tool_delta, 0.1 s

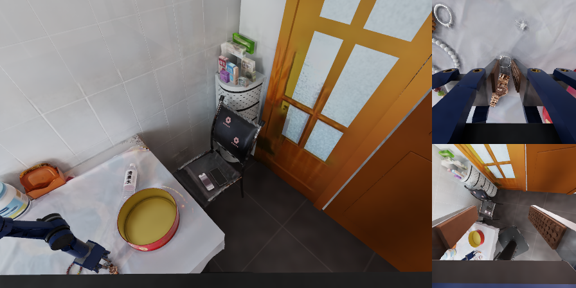R 510 253 222, -1 84 55, 76 36 -54, 75. L -486 998 200, 1 100 0, 30 0 95, 19. Base. Camera 1013, -1 75 66, 100 1 0

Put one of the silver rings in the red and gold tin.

R500500500500500500500 L500500500500500500496 B500500500
